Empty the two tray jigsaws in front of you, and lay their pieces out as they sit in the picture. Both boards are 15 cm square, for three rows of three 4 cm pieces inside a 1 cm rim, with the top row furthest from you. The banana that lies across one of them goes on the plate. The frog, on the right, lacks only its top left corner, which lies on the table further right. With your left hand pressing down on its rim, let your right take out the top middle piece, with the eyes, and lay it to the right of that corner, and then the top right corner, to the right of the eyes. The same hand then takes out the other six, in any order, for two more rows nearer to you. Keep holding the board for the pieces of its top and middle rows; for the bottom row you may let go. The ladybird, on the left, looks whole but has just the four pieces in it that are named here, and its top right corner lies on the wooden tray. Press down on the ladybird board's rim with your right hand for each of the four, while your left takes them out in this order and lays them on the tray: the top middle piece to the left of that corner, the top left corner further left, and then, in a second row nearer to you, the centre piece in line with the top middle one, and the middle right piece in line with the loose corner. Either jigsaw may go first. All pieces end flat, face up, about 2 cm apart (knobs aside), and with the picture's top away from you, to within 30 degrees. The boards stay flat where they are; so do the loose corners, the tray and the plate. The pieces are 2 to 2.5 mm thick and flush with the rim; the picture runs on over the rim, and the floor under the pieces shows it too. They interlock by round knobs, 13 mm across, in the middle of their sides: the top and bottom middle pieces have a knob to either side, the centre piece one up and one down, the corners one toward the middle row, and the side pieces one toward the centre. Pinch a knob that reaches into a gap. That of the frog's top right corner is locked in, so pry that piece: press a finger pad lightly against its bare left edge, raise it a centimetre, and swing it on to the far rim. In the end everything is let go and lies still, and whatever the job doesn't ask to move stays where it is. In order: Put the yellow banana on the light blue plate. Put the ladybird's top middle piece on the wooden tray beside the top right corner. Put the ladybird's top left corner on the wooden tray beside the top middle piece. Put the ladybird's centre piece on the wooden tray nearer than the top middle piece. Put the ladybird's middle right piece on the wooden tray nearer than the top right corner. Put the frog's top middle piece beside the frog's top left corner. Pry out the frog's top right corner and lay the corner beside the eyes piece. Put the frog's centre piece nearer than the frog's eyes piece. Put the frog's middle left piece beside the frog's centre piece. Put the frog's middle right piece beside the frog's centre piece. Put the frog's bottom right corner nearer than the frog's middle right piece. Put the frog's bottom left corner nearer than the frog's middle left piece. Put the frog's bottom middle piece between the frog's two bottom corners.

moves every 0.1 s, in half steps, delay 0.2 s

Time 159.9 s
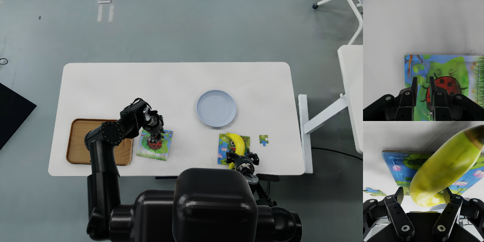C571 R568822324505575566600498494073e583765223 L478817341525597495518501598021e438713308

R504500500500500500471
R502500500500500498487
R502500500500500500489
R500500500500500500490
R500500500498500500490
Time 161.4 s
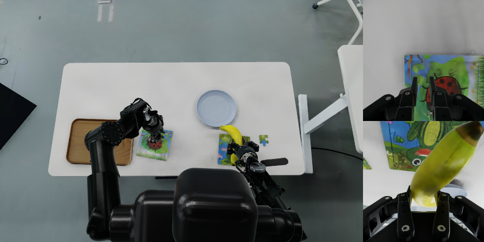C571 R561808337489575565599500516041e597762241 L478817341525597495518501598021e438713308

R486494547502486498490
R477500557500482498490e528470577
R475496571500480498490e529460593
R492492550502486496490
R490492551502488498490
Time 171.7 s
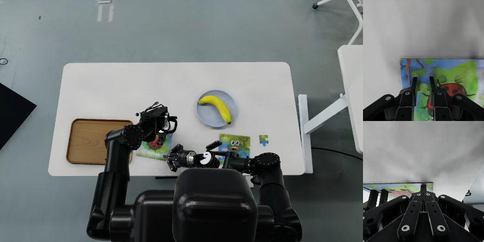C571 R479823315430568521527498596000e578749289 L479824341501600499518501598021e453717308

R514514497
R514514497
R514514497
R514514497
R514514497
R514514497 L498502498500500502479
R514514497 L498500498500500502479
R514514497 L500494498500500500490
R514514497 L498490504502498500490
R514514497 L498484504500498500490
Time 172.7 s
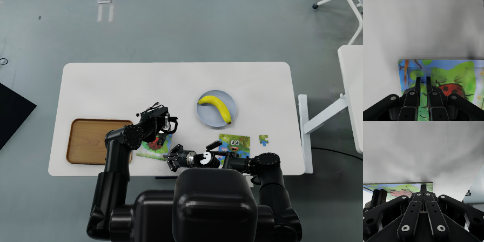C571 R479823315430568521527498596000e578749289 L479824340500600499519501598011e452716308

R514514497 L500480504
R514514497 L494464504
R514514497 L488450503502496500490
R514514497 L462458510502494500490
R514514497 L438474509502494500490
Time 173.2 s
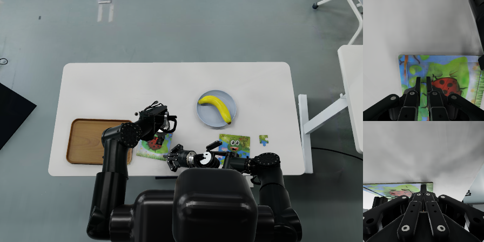C571 R479823315430568521527498596000e578749289 L478818340500600499517501598011e449712309

R514514497 L432484505502494500490
R514514497 L432490503500494500490
R514514497 L426494506500494500490
R514514497 L424496504500494500490
R514514497 L424498502500494500490
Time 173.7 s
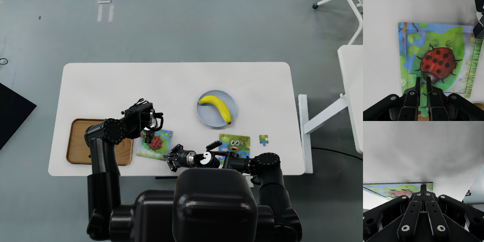C571 R479823315430568521527498596000e578749289 L460814341501600499513501599011e438705309

R514514497 L424500502500494502490e470484493
R514514497 L426500502500494502490e474484493
R514514497 L428496506502494500490
R514514497 L426496506502494500490
R514514497 L424498502500494500490
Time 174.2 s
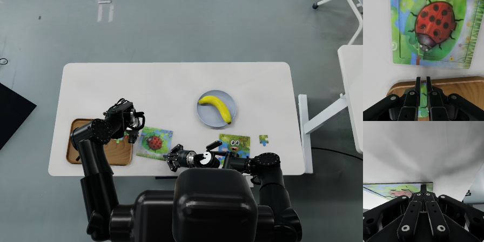C571 R479823315430568521527498596000e578749289 L444814341501600499509501600011e430703307

R514514497 L424498502500494500490
R514514497 L422498502500494502490
R514514497 L428500502500494502490e484498493
R514514497 L456500502e496496498
R514514497 L468506504502496500490
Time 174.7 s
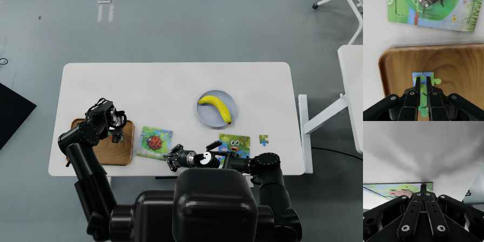C571 R479823315430568521527498596000e578749289 L425814341501600499505501600011e422703304

R514514497 L472512503
R514514497 L466516500500494502490
R514514497 L472514499
R514514497 L482510501
R514514497 L492512500
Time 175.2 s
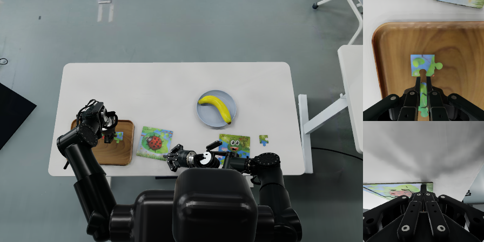C571 R479823315430568521527498596000e578749289 L419817341500600500502500600011e421705304

R514514497 L496514500
R514514497 L500514498e516510507
R514514497 L502514500500498498490e518510507
R514514497 L500512504
R514514497 L500508504
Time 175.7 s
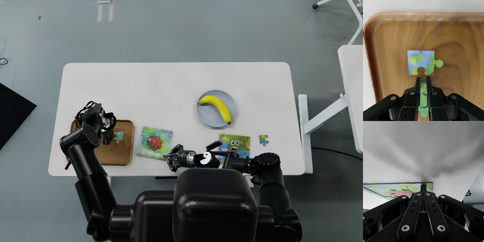C571 R479823315430568521527498596000e578749289 L418820341501600500501500600011e422709304

R514514497 L500504500
R514514497
R514514497
R514514497
R514514497
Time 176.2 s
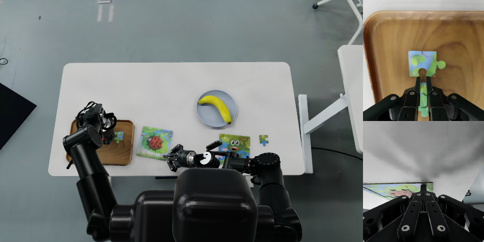C571 R479823315430568521527498596000e578749289 L418821341501600500501500600011e423710305

R514514497
R514514497
R514514497
R514514497 L500498500500500500514
R514514497 L500496500500500500510
R514514497 L502484500500510500508
R514514497 L502474500500518500500
R514514497 L506470502502528502500
R514514497 L512474499502536502500
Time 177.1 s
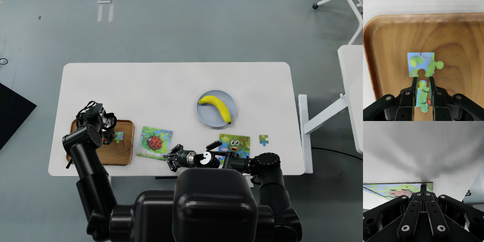C571 R479823315430568521527498596000e578749289 L418819341501600499508501600020e424707305

R514514497 L524480497500538500500
R514514497 L530486497500536500500
R514514497 L538494496500538500500e537482512
R514514497 L542498494500538500500e543486512
R514514497 L544498496500538500500
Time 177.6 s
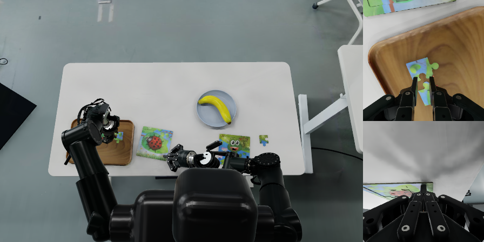C571 R479823315430568521527498596000e578749289 L425815340500600500543500590020e428701306

R514514497 L542498494500538500500
R514514497 L540500494500538500500
R514514497 L542500492500538500500
R514514497 L542500494500538500500
R514514497 L542498494500538500500
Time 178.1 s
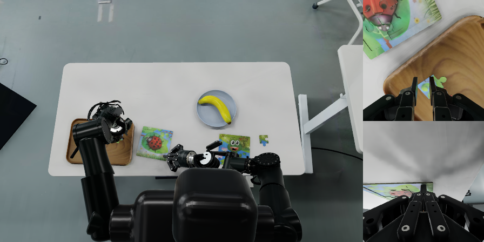C571 R479823315430568521527498596000e578749289 L435815339500600500568500573020e435698308

R514514497 L540498494500538502500
R514514497 L540500492500538502500
R514514497 L542500492500538500500
R514514497 L542500492498538500500
R514514497 L542500494500538500500
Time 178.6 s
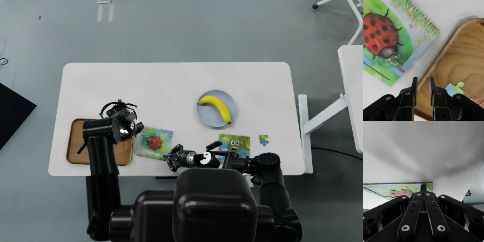C571 R479823315430568521527498596000e578749289 L446815337500600499591501542020e443697309

R514514497 L542500496500538500500
R514514497 L538506494500538500500e506506502
R514514497 L538512496500538500500e500512502
R514514497 L526520495500536498500
R514514497 L518524495500536498500
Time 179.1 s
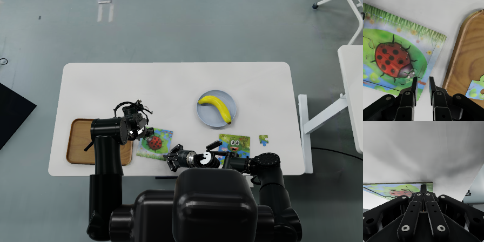C571 R479823315430568521527498596000e578749289 L455816336499600500600501509020e447698309

R514514497 L510516496498522500500
R514514497 L504516496498520500500
R514514497 L500518500500526500500e484520501
R514514497 L500516496500522500500e480518501
R514514497 L500514498500510500500
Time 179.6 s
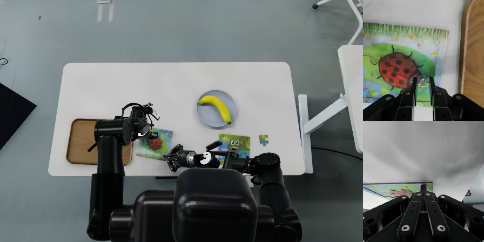C571 R479823315430568521527498596000e578749289 L458820335499600499599501484020e448702310

R514514497 L500514498500506500500
R514514497 L502516498
R514514497 L500516498500504500500e486520499
R514514497 L500512500e482516499
R514514497 L500506498
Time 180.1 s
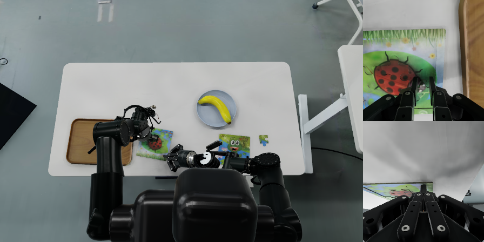C571 R479823315430568521527498596000e578749289 L458823335499600500598501478020e446706310

R514514497
R514514497
R514514497
R514514497
R514514497
R514514497
R514514497
R514514497 L498500500500500500480
R514514497 L498500500500500500480
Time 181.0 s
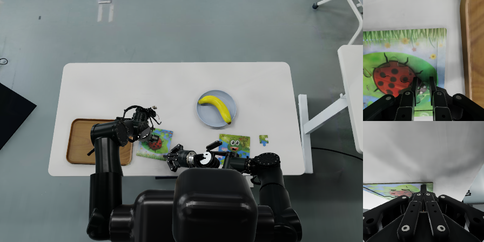C571 R479823315430568521527498596000e578749289 L458824335499600500598501479016e444707309

R514516497 L498496498500500500490
R514514497 L498494498500500500490
R514514497 L498488500500502500490
R514514497 L498482504e482488499
R514514497 L492464502500498500490e472472497
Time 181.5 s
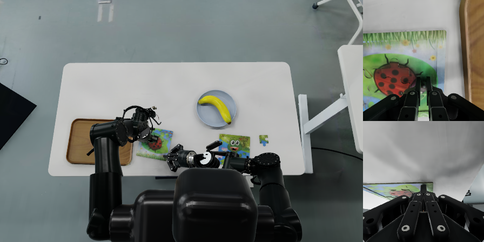C571 R479823315430568521527498596000e578749289 L457823335499600499598501478011e442705309

R514514497 L486450501500494498490
R514514497 L460460504502492498490
R514514497 L438476503502494500490
R514514497 L426488500500494502490
R514514497 L430492499500492500490
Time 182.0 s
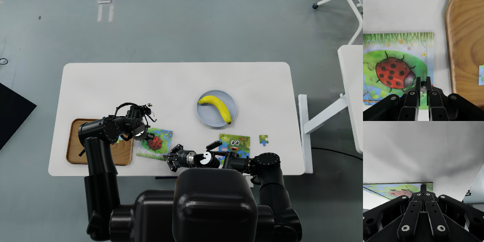C571 R479823315430568521527498596000e578749289 L448815335499600499598501482011e435699308

R514514497 L428496498500492500490
R514514497 L424500496500494500490
R514514497 L454500496
R514514497 L452500498500494500490
R514514497 L440500497500494498490
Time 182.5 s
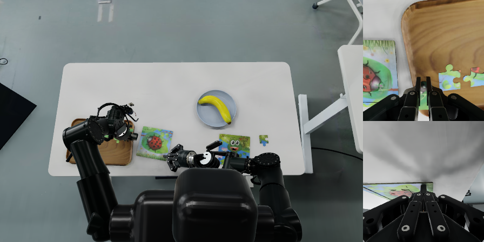C571 R479823315430568521527498596000e578749289 L433815334499600500599501486011e426698305

R514514497 L420500496500492502490
R514514497 L452500496
R514514497 L454500498500496500490
R514514497 L442498499500496498490
R514514497 L420498496498492502490
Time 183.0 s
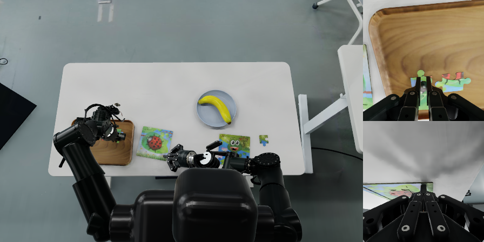C571 R479823315430568521527498596000e578749289 L419815334500600500599500490011e420699303

R514514497 L452500496
R514514497 L454502496500496500490e475512487
R514514497 L442500497500496498490e471516483
R514514497 L428500496500492500490
R514514497 L454500498
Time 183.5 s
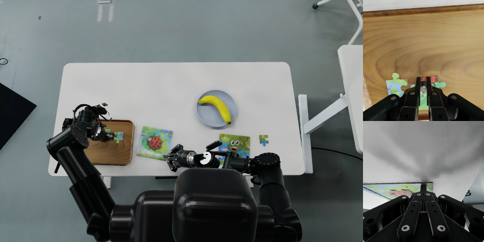C571 R479823315430568521527498596000e578749289 L404814333500600499600500494011e415702300

R514514497 L464508496500496500490
R514514497 L466514498500496500490
R514514497 L464516496
R514514497 L472514495500496500490
R514514497 L480512495
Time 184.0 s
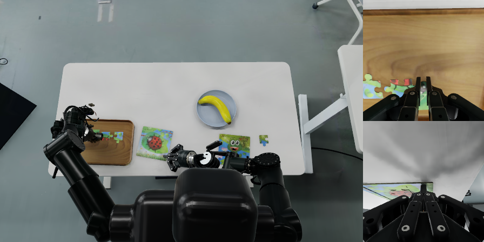C571 R479823315430568521527498596000e578749289 L395816333500600500600500497011e412706298

R514514497 L490512496
R514514497 L498514498
R514514497 L504516500498498500490
R514514497 L504516502
R514514497 L504516502
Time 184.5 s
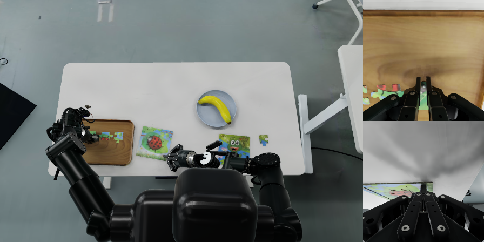C571 R479823315430568521527498596000e578749289 L392820333499600499600501499011e411711298

R514514497 L504512500
R514514497 L504506500
R514514497
R514514497
R514514497 L504498502
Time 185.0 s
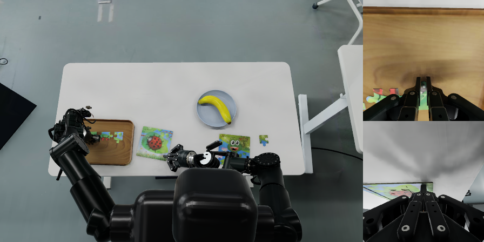C571 R479823315430568521527498596000e578749289 L392822333499600499600501499011e412714298

R514514497 L504498502
R514514497
R514514497
R514514497
R514514497 L500498500500500500514
R514514497 L500496500500500500513
R514514497 L508474502500502500511
R514514497 L514452501
R514514497 L536460508502504502500
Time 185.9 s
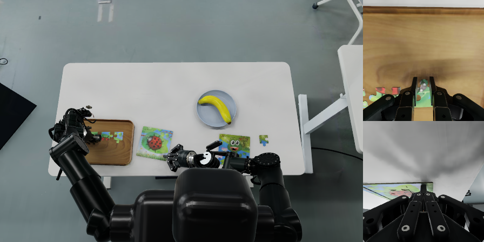C571 R479823315430568521527498596000e578749289 L395819332500600498600500499023e413710299

R514514497 L559478511
R514514497 L575490508502506498500
R514514497 L575494512502506498500
R514514497 L575498510500506500500
R514514497 L577498510500506500500
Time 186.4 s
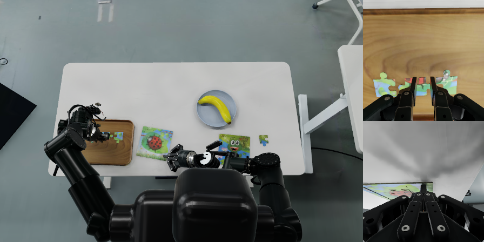C571 R479823315430568521527498596000e578749289 L408815334500600499600500496023e414702300

R514516497 L548498506
R514514497 L546500506500504500500
R514514497 L558500507500504502500
R514514497 L578500508500506500500
R514514497 L548500506
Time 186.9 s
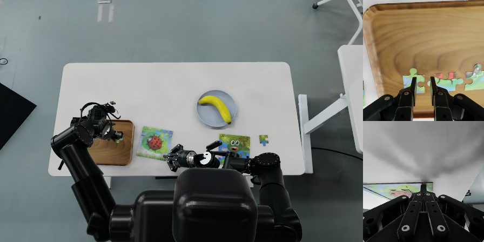C571 R479823315430568521527498596000e578749289 L423815335499600499600500494023e420700303

R514514497 L546500506502506500500
R514514497 L558500507
R514514497 L578500508500506500500
R514514497 L548500506
R514514497 L546500506e518506507
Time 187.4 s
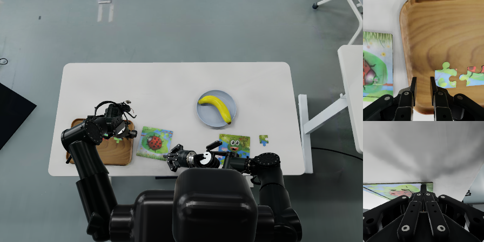C571 R479823315430568521527498596000e578749289 L440815337500600499599500490023e428700306

R514514497 L556500507500504500500e526508507
R514514497 L576502506
R514514497 L546502504
R514514497 L546500506500504502500
R514514497 L556500507500504502500
